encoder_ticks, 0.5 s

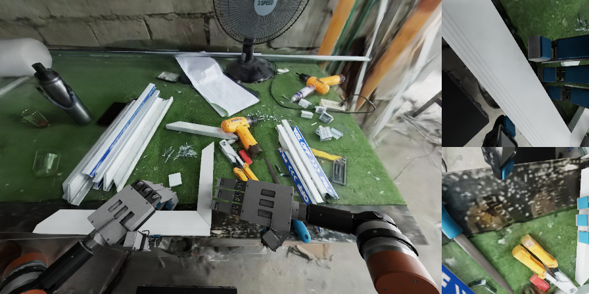R joints 138 -71 59 94 83 -58 132, 422 -274 27, 16 -20 -97, -75 -66 1, 133, tips -101 -37 149, -159 -195 131, -128 -210 130, -101 -231 127. L joints -88 -110 -63 106 -11 -32 -149, 409 9 21, 1 -1 -100, 100 -8 1, 36, tips -102 48 144, -110 132 142, -72 130 133, -27 109 93. Camera 290 -193 582, 59 3 -81, 2 -100 -2
3621,1245,2718,3122,2997,1385,3544,133,-101,-37,149,-159,-195,131,-128,-210,130,-101,-231,127,1049,794,1330,3258,1926,1688,348,36,-102,48,144,-110,132,142,-72,130,133,-27,109,93

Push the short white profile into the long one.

3622,1243,2715,3123,2995,1386,3548,135,-101,-38,148,-158,-193,132,-128,-210,130,-101,-230,127,1049,794,1330,3258,1926,1688,348,30,-102,48,144,-110,133,142,-72,130,133,-27,109,93
